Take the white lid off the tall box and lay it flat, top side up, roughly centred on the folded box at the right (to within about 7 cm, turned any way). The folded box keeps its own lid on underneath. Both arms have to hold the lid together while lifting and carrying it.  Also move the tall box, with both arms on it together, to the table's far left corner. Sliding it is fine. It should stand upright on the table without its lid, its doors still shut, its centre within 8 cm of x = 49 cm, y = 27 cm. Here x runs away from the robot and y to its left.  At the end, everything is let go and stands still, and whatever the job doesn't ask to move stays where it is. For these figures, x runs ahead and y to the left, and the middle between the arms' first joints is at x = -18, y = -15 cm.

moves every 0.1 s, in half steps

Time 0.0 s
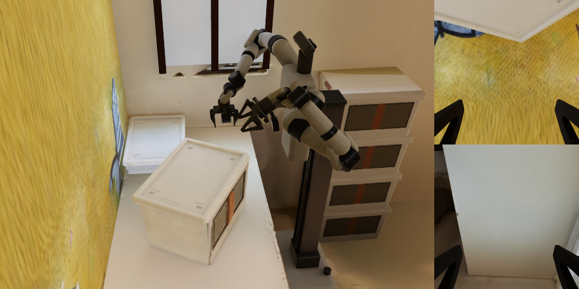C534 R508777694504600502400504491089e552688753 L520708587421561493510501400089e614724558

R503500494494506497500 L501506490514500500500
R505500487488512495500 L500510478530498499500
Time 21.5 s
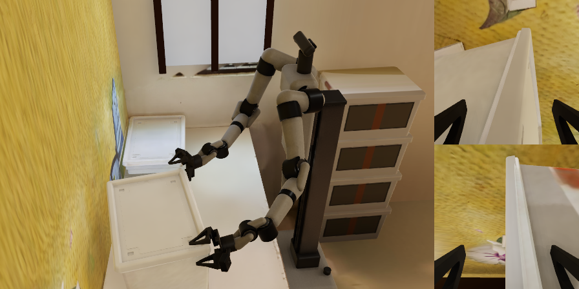C534 R450773598416501446500600500083e537750693 L480775490404523485475404516083e572741562

R514498503500512502482 L510504499511496511482
R512502503500516502482 L508498497512494517482
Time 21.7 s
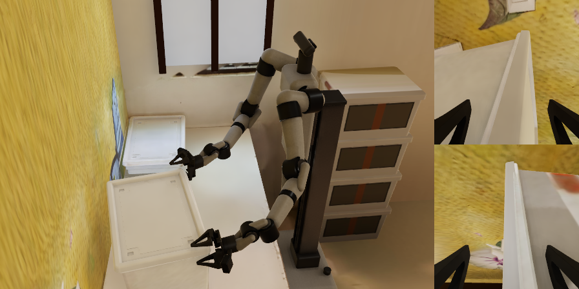C534 R451774600413501450500600501069e538751693 L481775489403520484478403512069e572741563

R512500497498514502491 L510502499512494517491
R511494491498512502500 L508504501510496515500
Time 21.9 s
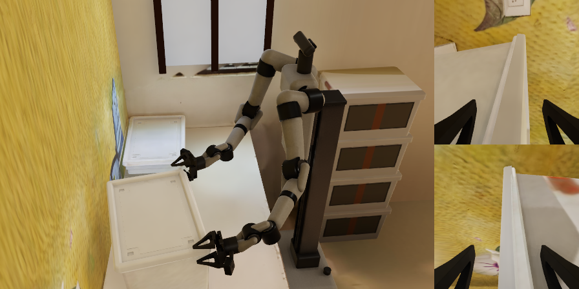C534 R452774600411501454500600501064e540753691 L482775489403515482484402508064e572742563

R508496497500514502480 L506500501510496519481
R509498495500514502480 L506498501510498523480
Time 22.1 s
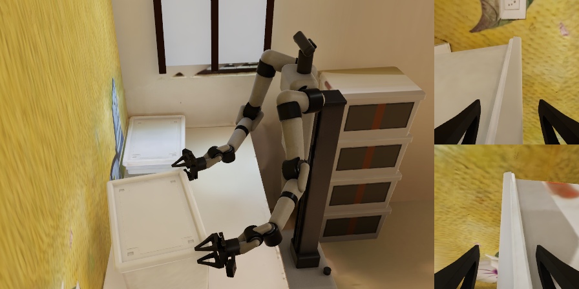C534 R452775601409501459500600501049e541753689 L483775488402509481490401504050e572742564

R511498493498514502490 L504498500509498525489
R507494493498508502460 L502502502507500513460
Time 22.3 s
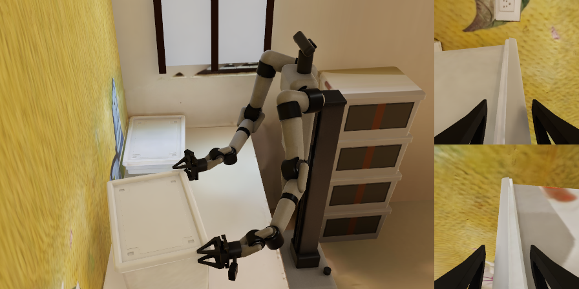C534 R453776601407501464501600501036e542754687 L483776489402502480498400500037e571742563

R505494490500502502460 L498492502501500506460
R503490490500500504471 L498496502500500500471
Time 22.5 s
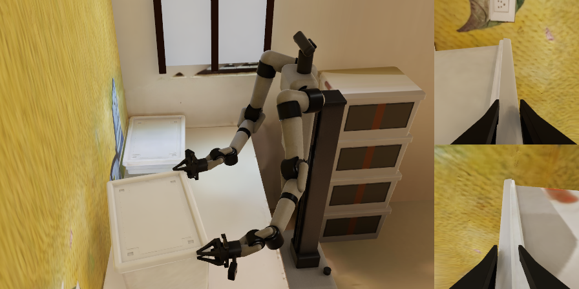C534 R453775601406500465500600501020e542754686 L483774488402500480500400500020e571741563

R503496490500498502481 L502504502500500498481
R503496490500498502481 L500504502500502498481
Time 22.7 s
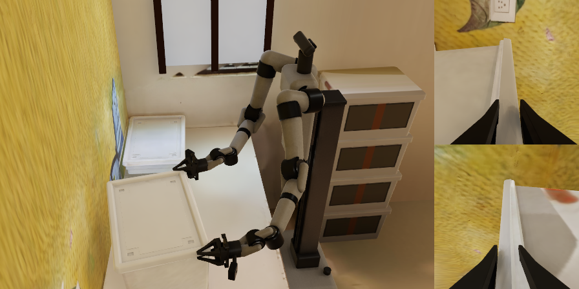C534 R453775601406500465500600501020e542754686 L483774488402500480500400500020e571742563

R503496490500498502481 L500504502500502498481
R503496490 L498502504
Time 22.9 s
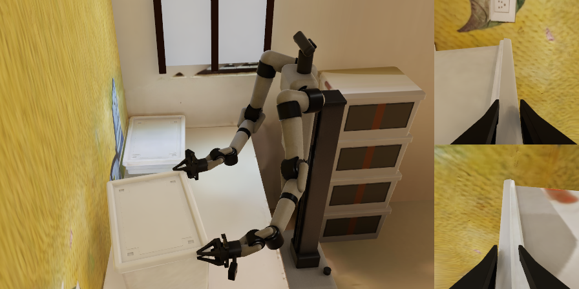C534 R453775601406500465500600501020e542754686 L483775488402500480500400500020e571741563

R503496490 L500504504
R503496492 L500504504
R503496492 L500504504
R500500500500500500490 L500500500500500500490
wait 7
R496484498 L496484500
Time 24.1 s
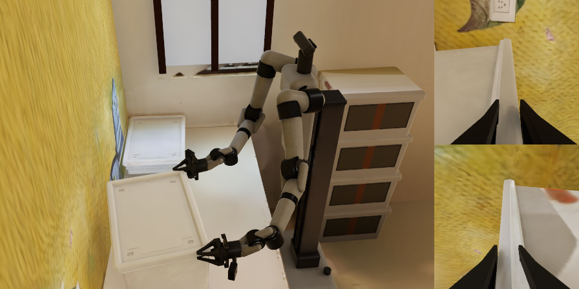C534 R453775601406500465500600501020e542754686 L483774488402501480499400500020e571741563

R492466497 L492468499
R493440505 L491440507
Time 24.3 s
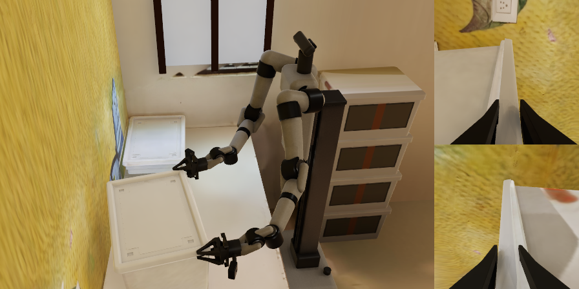C534 R453773601406503465502600501020e541753687 L483773488402504479496400499020e571743565

R492414515 L490414517
R494422542499502506490 L484426540499504506490
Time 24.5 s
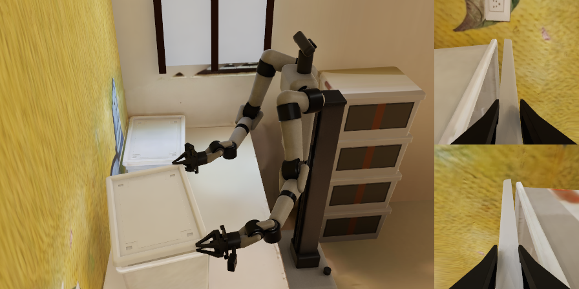C534 R453767602406504465504600500020e540752689 L482766489402505480495400500020e572745567

R495450562501504506490 L481458560499504506490
R500474576504504504490 L482480573502504504490
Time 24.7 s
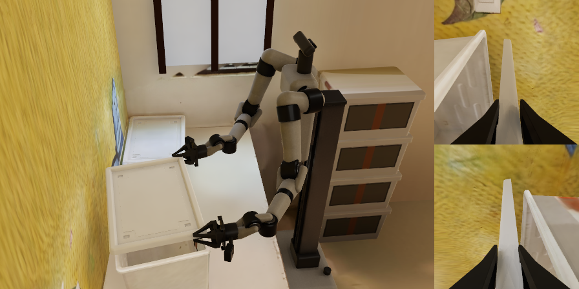C534 R452762607406502466503600499020e539752694 L480760494402503481497400501020e571749571

R499484550 L490492551
R499480550502502504490 L487488549502504504490
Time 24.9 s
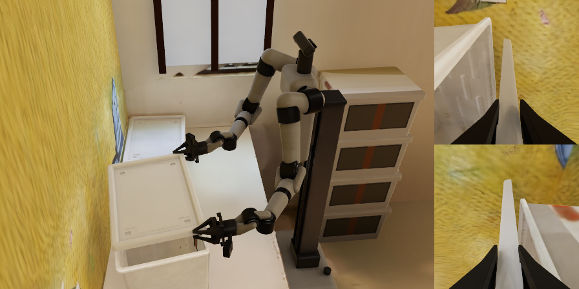C534 R453762615405504468504600501020e539752701 L479763502402505482495400499020e571755577

R500478558500502504490 L484474559500504504490
R498476574500504504490 L478472572500506504490
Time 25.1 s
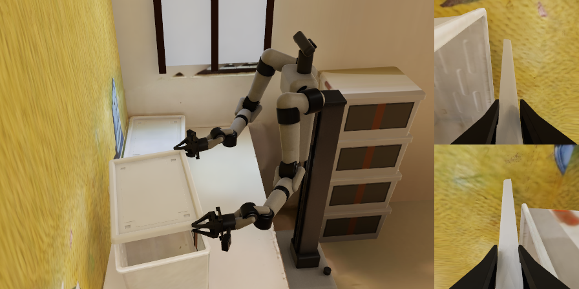C534 R453760621405504469504600501020e540751706 L478760507401504484496400500020e571757581

R499488550e495482548 L484486551
R500490552502502502490e495478550 L489490549502504502490
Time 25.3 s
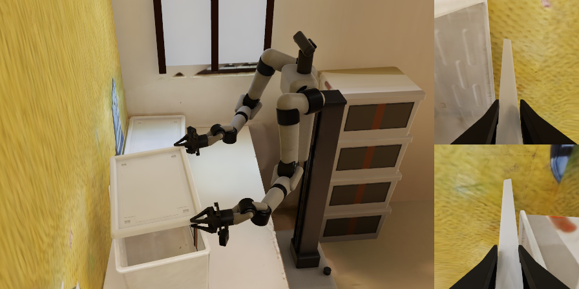C534 R453761625405505470505600501020e540750710 L477760511401505485495400499020e570759584

R499480564502504504490 L485482561
R496472578501504506490 L478472574499504506490
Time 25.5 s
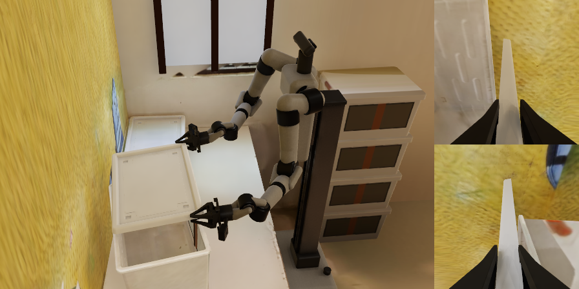C534 R454760633405506471506600501020e541748716 L476760518401506486494400499020e570762589

R494482552 L482482552500504504490
R496488554502502502490 L482484554
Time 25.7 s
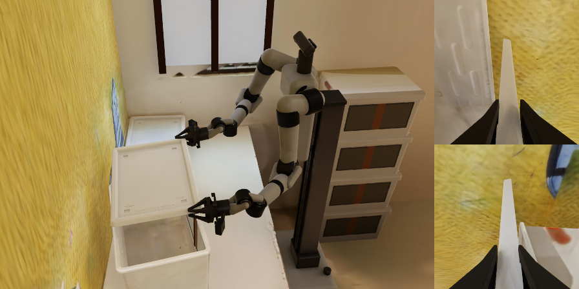C534 R453759639404506472506600502020e542747721 L474759524401506487494400498020e573764592

R500486560500504502490 L485482561500504502490
R500484574e514472560 L484480575500508500490
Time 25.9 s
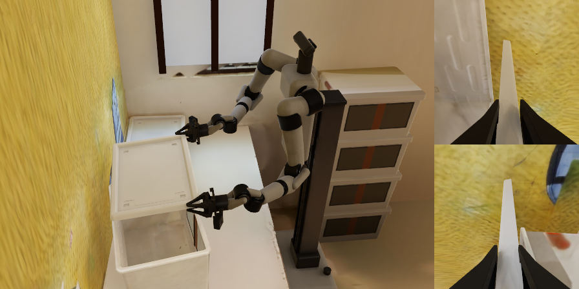C534 R453758645404507474506600502020e543745726 L472758530401506488494400498020e581765589

R501490550500502500490e509478543 L490488551498506500490
R498486552 L488486553500506500490
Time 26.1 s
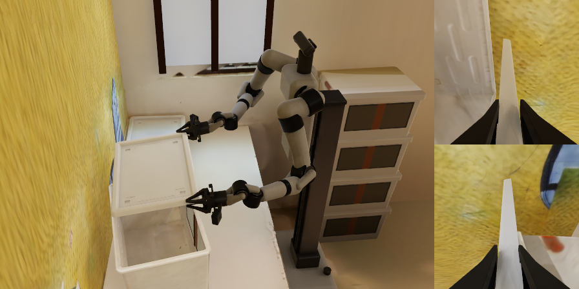C534 R454759650404508474508600502020e545743730 L472759535401508489492400498020e587765587

R499482562502504502490 L483478561
R498482578502504500490 L480480576500506500490
